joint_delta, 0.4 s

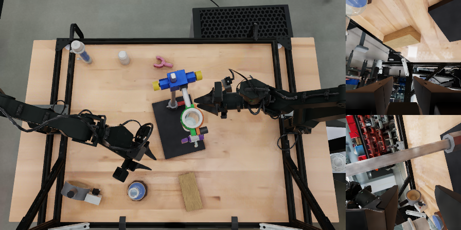R joints -12 76 21 38 -12 97, 50 -87 163, 2 96 -30, -17 -29 -94, 37. L joints -14 84 47 1 14 1, -147 71 170, -44 -70 -57, 89 -45 -13, 28. Camera -160 -3 949, 21 1 -98, 0 -100 -1

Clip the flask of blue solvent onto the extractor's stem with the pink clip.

R467544528488490341501 L521494406640615577501
